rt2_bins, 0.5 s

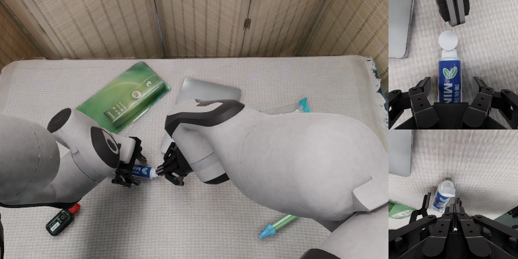R 365 84 91, -11 71 -70, -99 -15 0, 1. L 380 165 30, -8 -35 -93, -98 18 2, 64. Camera 152 -39 863, 41 4 -91, 2 -100 -3

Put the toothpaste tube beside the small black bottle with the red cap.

0 128 128 128 128 128 128 255 128 127 128 128 129 128 64
